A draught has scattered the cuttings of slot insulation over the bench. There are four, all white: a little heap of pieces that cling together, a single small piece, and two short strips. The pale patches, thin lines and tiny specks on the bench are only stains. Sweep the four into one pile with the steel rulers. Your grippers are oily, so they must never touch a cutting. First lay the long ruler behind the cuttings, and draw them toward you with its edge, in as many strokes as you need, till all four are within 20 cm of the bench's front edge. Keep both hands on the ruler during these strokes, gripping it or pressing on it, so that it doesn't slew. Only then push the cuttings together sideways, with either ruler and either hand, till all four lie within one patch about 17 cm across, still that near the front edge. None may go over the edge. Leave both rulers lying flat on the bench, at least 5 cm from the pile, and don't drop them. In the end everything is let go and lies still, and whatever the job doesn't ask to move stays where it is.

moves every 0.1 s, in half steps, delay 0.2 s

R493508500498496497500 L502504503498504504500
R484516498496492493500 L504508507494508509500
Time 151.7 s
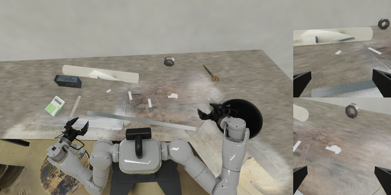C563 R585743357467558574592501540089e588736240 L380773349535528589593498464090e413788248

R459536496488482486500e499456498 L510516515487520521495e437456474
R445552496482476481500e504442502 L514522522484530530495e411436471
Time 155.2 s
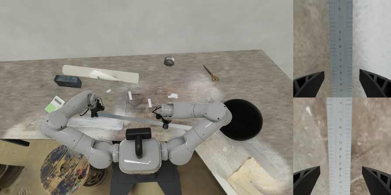C563 R529809352500600500517500599056e585696327 L394809375499600500483500402056e378694315

hold
hold
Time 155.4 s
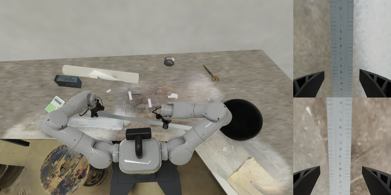C563 R529809352500600500517500599056e585696327 L393809375499600500483500401056e379693315

hold
hold
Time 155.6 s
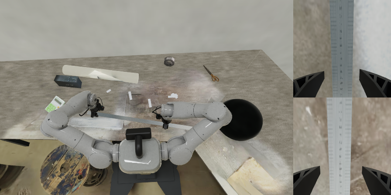C563 R529809352500600500517500599056e585696327 L393809375499600500483500401056e379693316

hold
R499510498 L500510500
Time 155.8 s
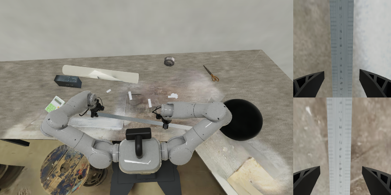C563 R529809352500600500517500599056e585696327 L393809375499600500483500401056e379693316

R498520497 L500520500
R497524492e468480521 L499524498
R499520496e458470520 L498520501
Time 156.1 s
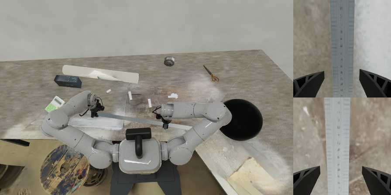C563 R529811352499600501517499599056e584696329 L394811375500600500483500401056e379693316

R509512499 L498514501
R503510498 L498510501
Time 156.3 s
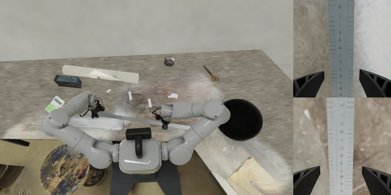C563 R528813352499600501517500599056e581694330 L394813375500600500483500401056e379694317

R501510497e474486512 L499508503
R499510496e470482513 L499508503
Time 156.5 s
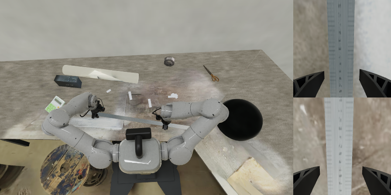C563 R529814352499600501517499599056e579693331 L394814375500600500483500401056e379695318

R506504498 L499506503
R504504499
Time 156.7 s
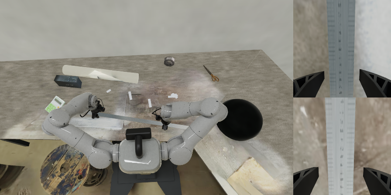C563 R528815352499600500517500599056e577692332 L394815375500600500483500401056e379695318

R504504499
R504504499
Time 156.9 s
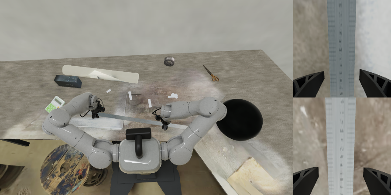C563 R528815352499600500517500599056e576691332 L394815375500600500483500401056e379695318

R504504499
R504504499
R504504499
R504504499
R504500499 L498500501
R504498499 L498498501
R504498499
Re488490501
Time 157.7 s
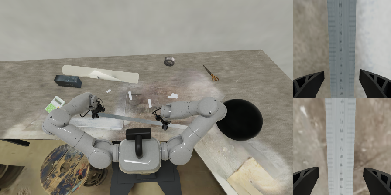C563 R528815352499600500517500599056e576691332 L394815375500600500483500401056e379695318

R502500496499498498460e489490502 L497500499500500500460
R502500496499498498460 L497500499500500500460
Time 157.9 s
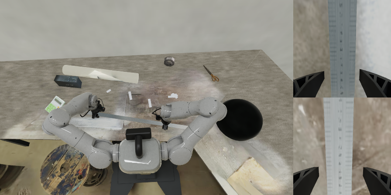C563 R529815352499600501517499599056e576690332 L394815375500600500483500401056e379695318

R501500494499500498460 L499500498500500500460
R498500494497500499470 L500500500500500500470
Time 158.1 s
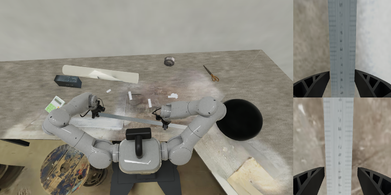C563 R529815352500600501517499599036e575690332 L394815375500600500483500401036e379695318

R499500496498500501470 L500500500500500500469
R499500498498500501470 L500500500500498500469
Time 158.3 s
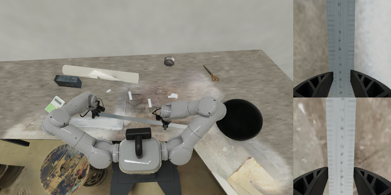C563 R529814352500600501517499599031e575690332 L393815375500600500483500401031e379695318

hold
hold
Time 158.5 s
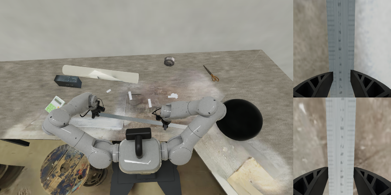C563 R529815352500600500517500599031e575690332 L393815375500600500483500401031e379695318

hold
hold
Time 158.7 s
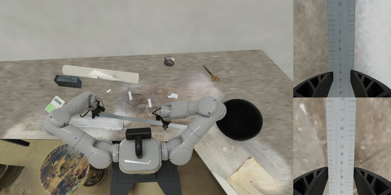C563 R529814352500600500517500599031e575689332 L393815375499600500484500401031e379695318

R500492500 L499492503
R499484503 L501484504
R500472522 L499470520
R499462539e477468487 L498460533
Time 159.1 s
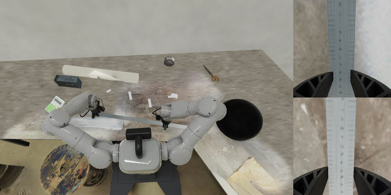C563 R529813352500600500517500599031e575689331 L393814375499600500484500401031e379695318

R498472576503496498490e463474506 L496468563503498501490
R500486598503496498490 L496484577
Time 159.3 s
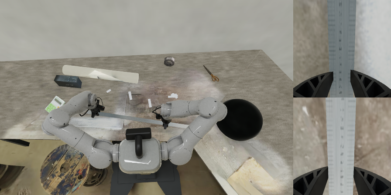C563 R529809355499600499517501599031e573686330 L393810378500600499484499401031e380694319

R499498611502496499490 L496496584500496500490
R500500615502496499490 L494502588
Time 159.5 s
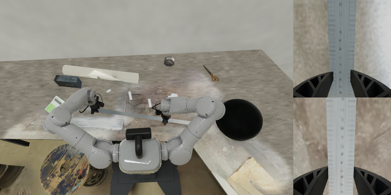C563 R528808365500600500515500599031e569685332 L393808386500600501486501401031e382695323

R499500618504496499490 L496504592501496502490
R499500618506496498490 L495504590503496501490
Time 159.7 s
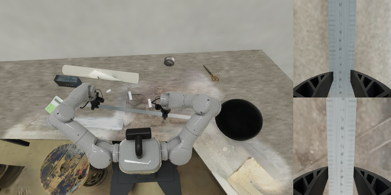C563 R528808376500600499513501599031e565687336 L392807395501600501487501401031e386697329

R499500618509494499490 L495504587506496501490
R500500620511494498490 L495506587507496500490
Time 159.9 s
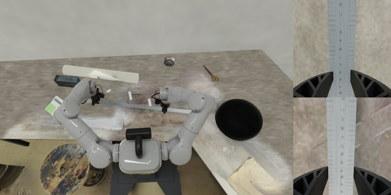C563 R528807387499600501512499599031e561689341 L391807404501600502489502401031e390701335

R502502614512496497490e452528537 L497506586510496501490
R499504611515496497490 L496508584513496501490
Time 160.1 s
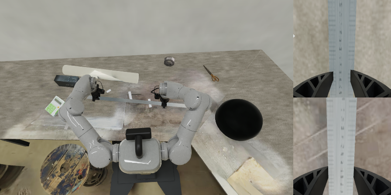C563 R527807399499600504509496599031e557692345 L391807414501600505491505401031e393705340

R502504600515496497490 L498510576514498500490
R502506593515498497490 L498510569513498498490
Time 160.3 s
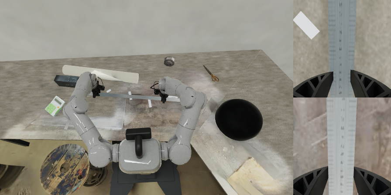C563 R527808411500600509508491599031e553695348 L390807423501599510493510401031e396710343

R501510581515498497490 L497514560512498499490
R503512573515498497490 L499516553512498499490
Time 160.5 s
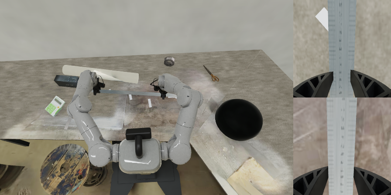C563 R527808418500599513507487599031e550697351 L390808428501599514494514401031e398713346

R505512562513498498490 L500518543510498501490
R505512554513498498490 L500516536510498501490
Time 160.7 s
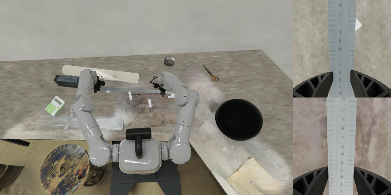C563 R526809427500598519506481598031e548702353 L389809436502598520495520402031e401719348

R503510544511498498490 L500514529508498502490
R502508535509498499490 L500512522506500501490
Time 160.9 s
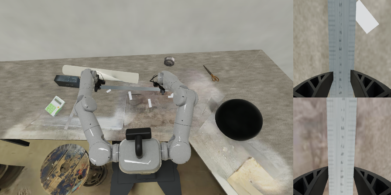C563 R526810432500597523505478597031e547705355 L390810440501597524496524403031e402722350

R504508524506500498490 L502512513
R504512514 L501516504
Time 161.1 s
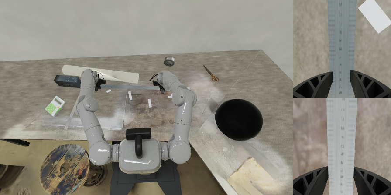C563 R526811435500597525504475597031e546707356 L389811442501597526496526404031e404725350

R506512508 L501514502
R506508508 L503512501
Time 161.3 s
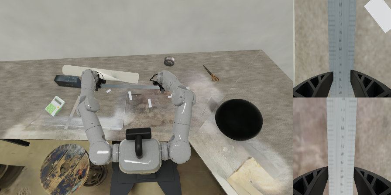C563 R526812436500597525504475597031e545708356 L389812443501596527496527404031e404726351

R506504508 L502506499e507496503
R506502506 Le506492501
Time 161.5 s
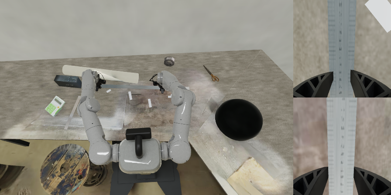C563 R526813436500597525504475597031e545709356 L389814443501596527496527404031e405728351

R505502504
R505502504
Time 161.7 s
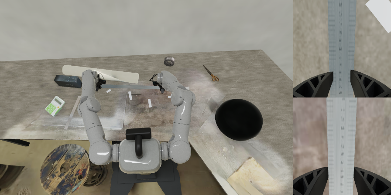C563 R526814436501597525504475597031e545709356 L389814443502596527497527404031e405728351

R505502504
R505502504
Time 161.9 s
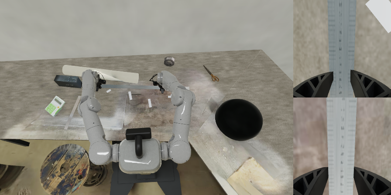C563 R526814437501597526504474597031e545709356 L389814443501596527497527404031e406728351

R505502504
R504500502
R506500501
R506502501
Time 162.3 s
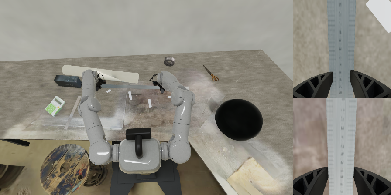C563 R526814437501597526504474596031e545709356 L389814443501596527496527404031e406727351

R505500497 L501502494
R503500491 L502502489
R504500481496500501490 L500502478494498499490
R501502473491500501490 L497502471492498498490
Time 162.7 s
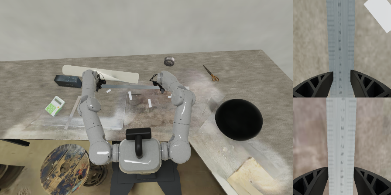C563 R526813436501596527504473596031e545708356 L389814442501596527496527404031e405726351

R501502468491500501490 L497502471493498500490
R498502465491500501490 L496502469493498500490
